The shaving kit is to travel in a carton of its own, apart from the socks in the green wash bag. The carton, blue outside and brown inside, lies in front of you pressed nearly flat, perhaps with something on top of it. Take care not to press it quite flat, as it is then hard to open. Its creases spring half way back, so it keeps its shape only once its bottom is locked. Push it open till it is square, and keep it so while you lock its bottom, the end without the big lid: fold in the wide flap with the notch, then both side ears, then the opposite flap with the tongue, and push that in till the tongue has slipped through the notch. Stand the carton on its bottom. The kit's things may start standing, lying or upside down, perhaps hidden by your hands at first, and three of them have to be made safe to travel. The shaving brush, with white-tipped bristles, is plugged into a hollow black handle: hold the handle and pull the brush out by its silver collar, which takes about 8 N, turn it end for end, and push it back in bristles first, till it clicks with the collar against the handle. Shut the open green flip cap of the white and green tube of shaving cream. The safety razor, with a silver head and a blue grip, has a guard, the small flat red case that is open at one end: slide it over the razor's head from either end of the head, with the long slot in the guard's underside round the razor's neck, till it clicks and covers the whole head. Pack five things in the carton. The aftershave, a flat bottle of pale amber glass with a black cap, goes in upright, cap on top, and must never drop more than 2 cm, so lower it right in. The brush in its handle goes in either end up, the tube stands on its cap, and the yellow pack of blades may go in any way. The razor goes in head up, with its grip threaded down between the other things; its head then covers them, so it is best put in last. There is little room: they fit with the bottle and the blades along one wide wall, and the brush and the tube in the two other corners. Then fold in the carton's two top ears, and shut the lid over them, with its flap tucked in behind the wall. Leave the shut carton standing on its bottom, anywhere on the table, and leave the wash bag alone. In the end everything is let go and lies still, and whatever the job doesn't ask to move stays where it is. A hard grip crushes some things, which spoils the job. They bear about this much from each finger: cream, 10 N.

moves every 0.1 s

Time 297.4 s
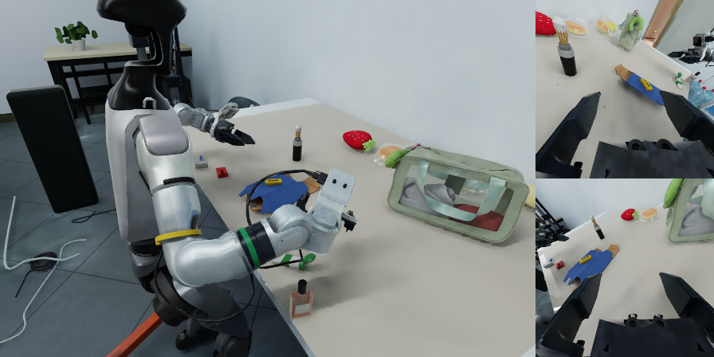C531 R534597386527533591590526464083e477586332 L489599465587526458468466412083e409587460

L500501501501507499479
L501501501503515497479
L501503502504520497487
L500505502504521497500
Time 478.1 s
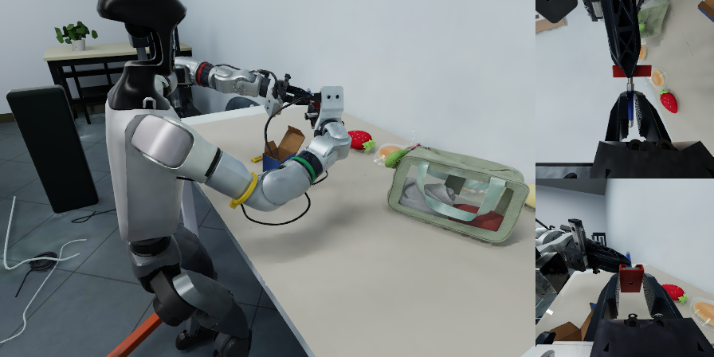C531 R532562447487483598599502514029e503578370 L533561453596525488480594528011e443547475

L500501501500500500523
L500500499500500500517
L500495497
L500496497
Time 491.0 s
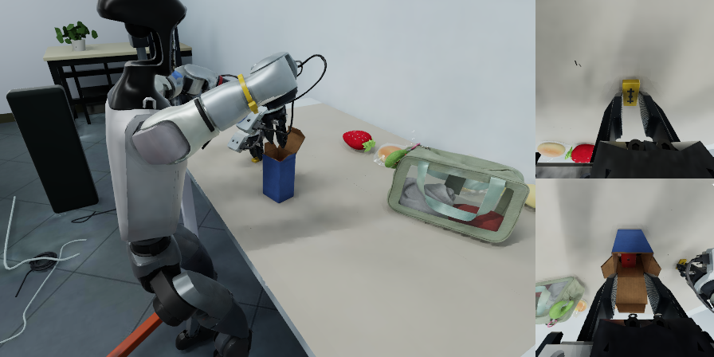C531 R507584430516598515435500576037e503531379 L495622485514598513430501571020e449552474

L500493500
L500488500
L500485499
L501486498
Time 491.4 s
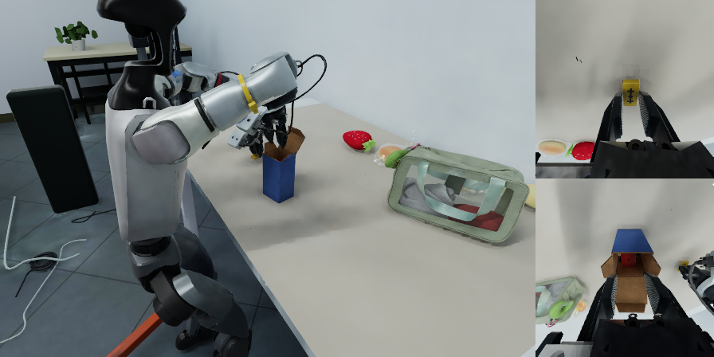C531 R507584430516598515435499576037e503531379 L495619486513598514430499571020e448550474

L501488498
L502489498
L502489498
L502489498
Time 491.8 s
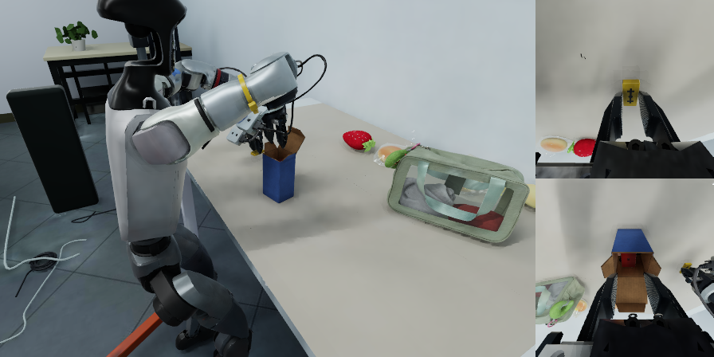C531 R507584430516598515435499576037e503531379 L495616486513598514430499571020e448549474

L502490498
L502493498
L502495498
L503497498
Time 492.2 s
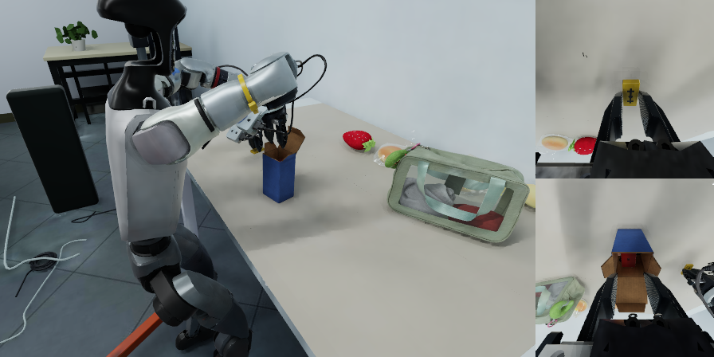C531 R507584430516598515435499576037e503531379 L494614486512598514430499571020e447548474

L503497498
L503497498
L503497498
L502497499
L501498499
hold
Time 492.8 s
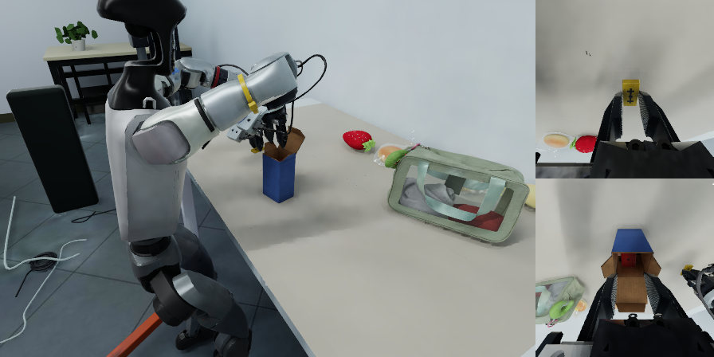C531 R507584430516598515435499576037e503531379 L495613485513598513430500571020e447548474

hold
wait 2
L502499500500501499490e500500500
L505497499500504498490e501498500
L509494497501508496490e501496499
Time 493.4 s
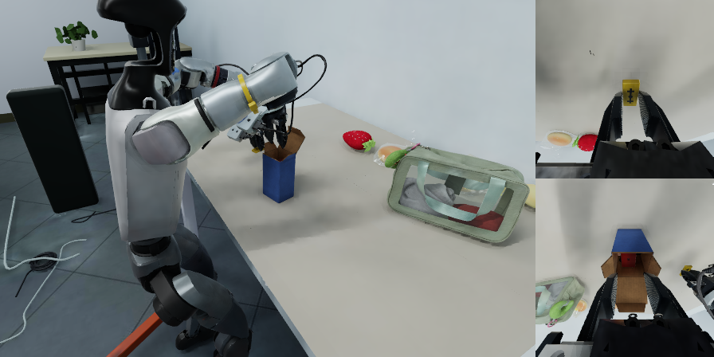C531 R507584430516598515435499576037e503531379 L496612485516598512431502573020e447547474

L512492496503513495490e502493498
L514490492503518494490e502492498
L515488490504522494490e503490497
L515486486503525494490e503489497
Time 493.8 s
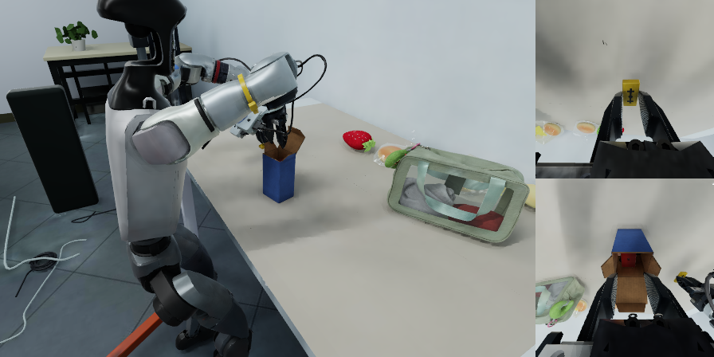C531 R507584430516598515435499576037e503531379 L503607482528596511448505585020e448544473

L513485485504527495490e503487496
L509486483504528497490e503487496
L505486482505529499490e502486495
L500486482505529501490e502486495
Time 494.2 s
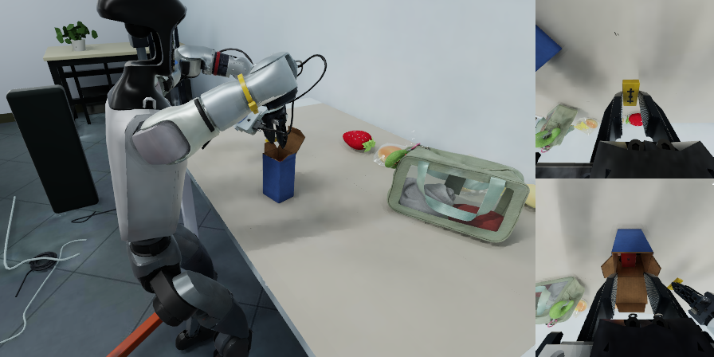C531 R507584430516598515435499576037e503531379 L507600475536593504479505598020e449539472

L496486484505529503490e501485494
L492487487505527505490e501485494
L489488490506525506490e500486494
L486489493506522507490e500487494
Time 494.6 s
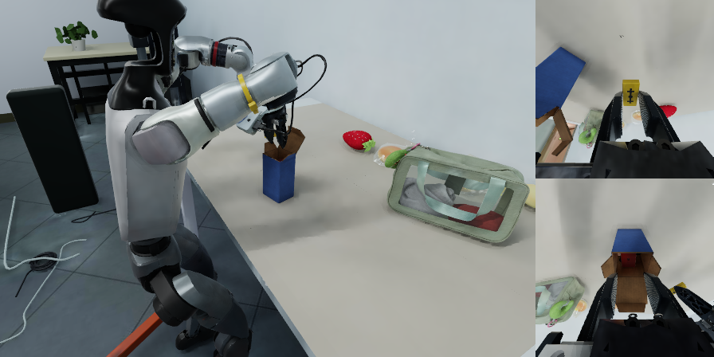C531 R507584430516598515435499576037e503531379 L505593469534594496511500599020e449533470

L485490496507520508490e499488495
L484491499507517509490e500490495
L485492501506513509490e500491495
L487493502506510508490e500493496
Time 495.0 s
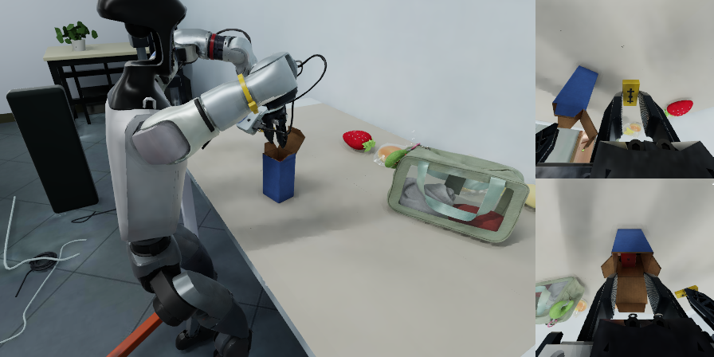C531 R507584430516598515435499576037e503531379 L501589467526596495530496595020e448529468

L490496503505507506490e500495497
L493498504504505504490e500497498
L496500503502503503490e501498499
L498502504
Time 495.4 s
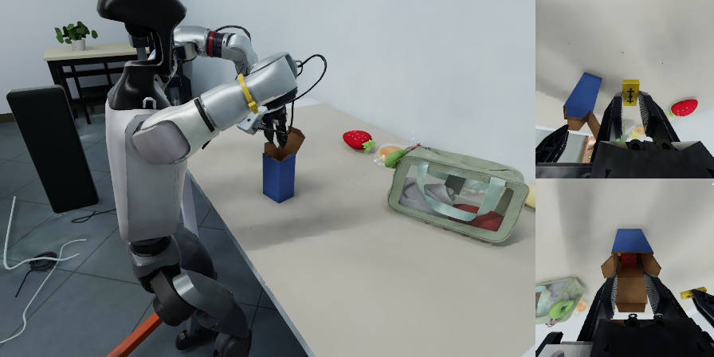C531 R507584430516598515435499576037e503531379 L498587467522597496535496593020e448528467

L499502503
L500501504
L499502504
L499501503
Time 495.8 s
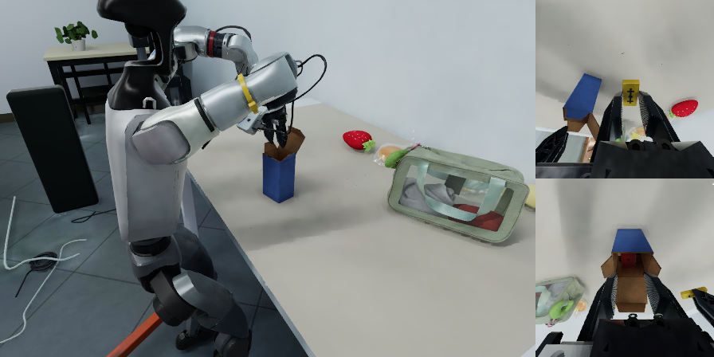C531 R507584430516598515435499576037e503531379 L498588468522598497536495593020e448528467

hold
hold
hold
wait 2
R495503494504506504540 L499500496
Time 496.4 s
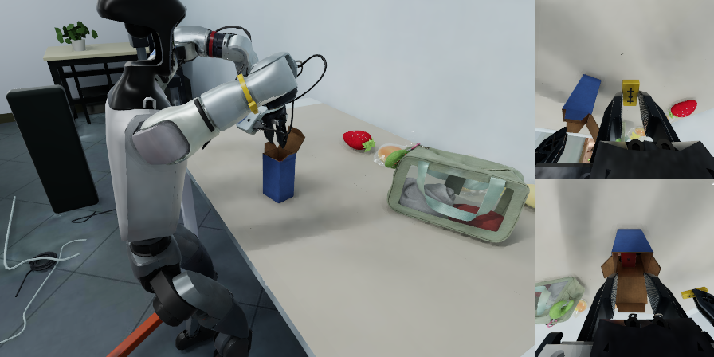C531 R507584430516598515435499576043e504531378 L498588468521598497535495593020e448528467

R490506487509511508540 L499498492500502499490
R485508482512514512532 L498497488
R481509483513513512513 L499496486499504499490
R480509484513513512500 L498496487500503499490
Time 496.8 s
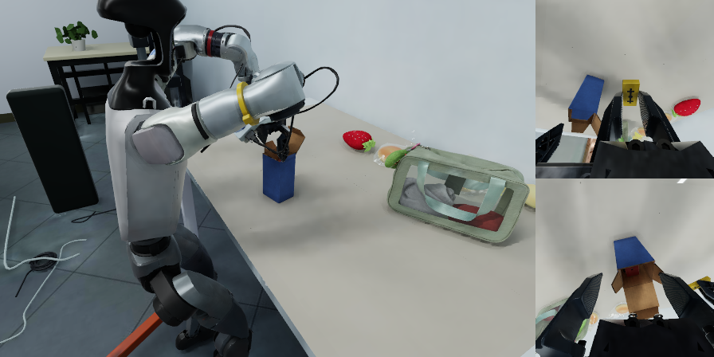C531 R503586424507596527451480585081e505532366 L497587466521598498538494592020e447527467

R481509484513514511500 L498496487500504499490
R482509485513514512500 L497496486499504499490
R483509485513514512500 L498496486499504499490
R484509487513513512500 L498496486499503499490
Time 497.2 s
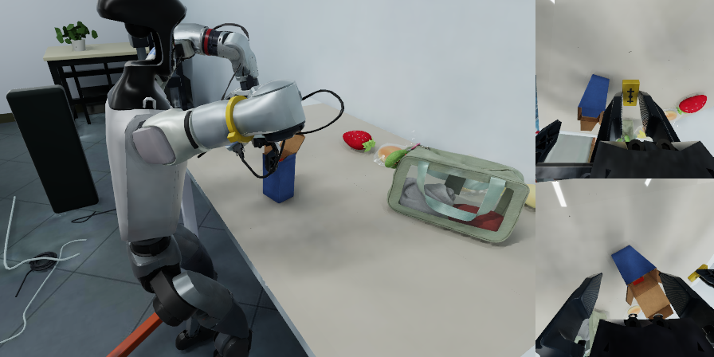C531 R499588418500591542472460587081e504535353 L497586462522598497541494591020e447526467

R485509488513513511500 L498496486499503499490
R486510490512513512500 L499496486499503500490
R488510491512513512500 L499495486499504500490
R489510493512513512500 L500495486500504499490
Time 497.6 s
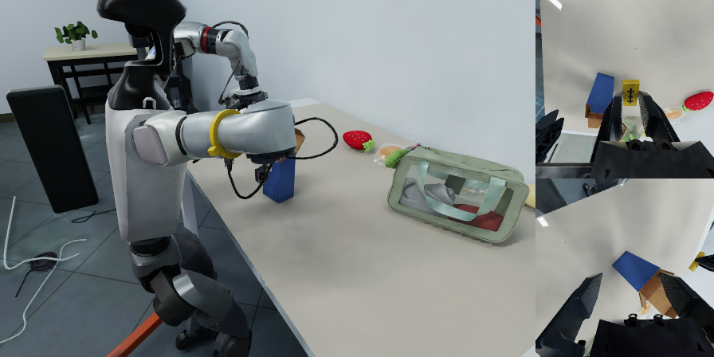C531 R496591415497582556494443582081e501539343 L496585458522598496544494589020e447525466

R490509494513513512500 L500496486499504499490
R492509497513513512500 L501497486499504499490
R493509498513513512500 L501496486499504500490
R494509501513513512500 L502496486500505500490
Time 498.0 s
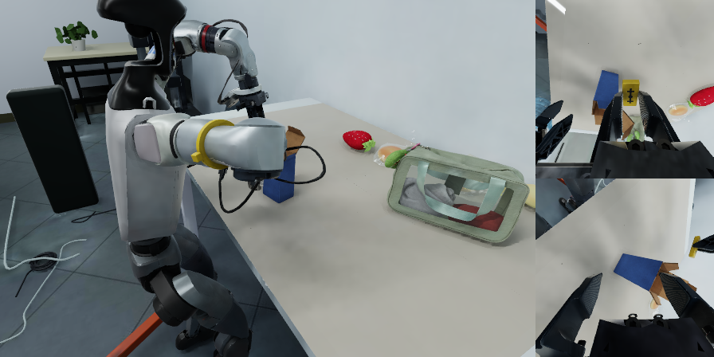C531 R495593414497572570517432571081e498542338 L496584454522597495548493587020e447525465

R495509501513514512500 L503495486500505499490
R495508502513514512500 L504496487500505499490
R496508502512514512500 L505496487499504499490
R496508503513514512500 L505496487499504500490
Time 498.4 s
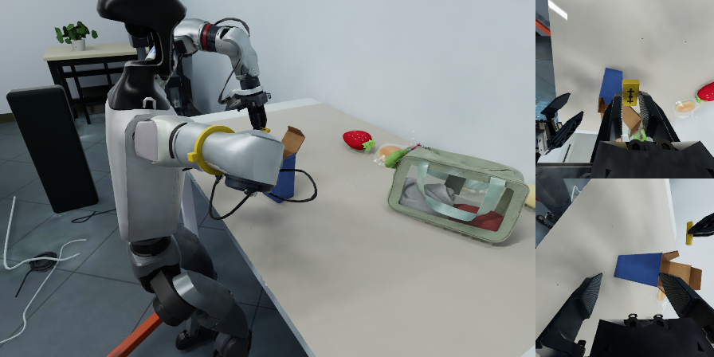C531 R495596415503559580538425554081e498546336 L497583451522598495553493585020e449524464

R495508503513513513500 L506495488499504499490
R495508503513513513500 L506495488499504499490
R496508504513514513500 L506495488499504499490
R496508504513514513500 L506495488499504499490
